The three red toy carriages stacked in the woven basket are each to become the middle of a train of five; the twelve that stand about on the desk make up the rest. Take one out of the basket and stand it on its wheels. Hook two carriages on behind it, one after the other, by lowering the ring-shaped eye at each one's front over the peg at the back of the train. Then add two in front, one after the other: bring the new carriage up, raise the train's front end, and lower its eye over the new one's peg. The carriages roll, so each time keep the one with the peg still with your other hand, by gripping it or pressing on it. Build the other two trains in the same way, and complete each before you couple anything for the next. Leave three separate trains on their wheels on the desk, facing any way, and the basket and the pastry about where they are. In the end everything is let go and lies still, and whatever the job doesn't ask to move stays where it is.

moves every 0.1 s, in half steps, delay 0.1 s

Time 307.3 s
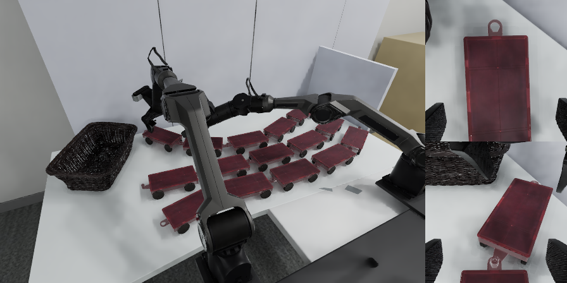C536 R472615432411544505507502600086 L446617444478594525550489586093

done
